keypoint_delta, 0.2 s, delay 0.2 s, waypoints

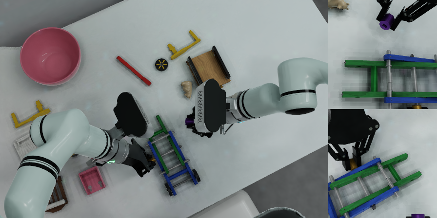R 68 912 189, -48 88 2, 2 -1 100, 16. L -35 922 96, 43 90 -6, 44 -27 -86, 12. Camera 949, 0 97 23, 100 0 0

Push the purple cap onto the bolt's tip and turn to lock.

R513508463498498541490490507 L500500500494503510504497490
